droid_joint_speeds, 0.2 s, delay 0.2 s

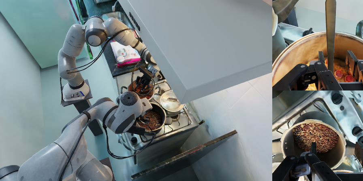R joints 30 -45 -3 -162 -2 127 -26, 310 -191 321, 14 8 -99, -82 58 -7, 60. L joints -5 33 -12 -102 -22 93 -27, 421 109 167, -71 -26 -65, -34 94 0, 37. Camera 172 -550 1223, 19 52 -83, 94 -35 -1

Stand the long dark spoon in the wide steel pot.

[0.00, 0.00, 0.00, 0.00, 0.00, 0.00, 0.00, 0.31, 0.00, -0.55, 0.03, -0.23, 0.12, 0.08, -0.04, 0.58]
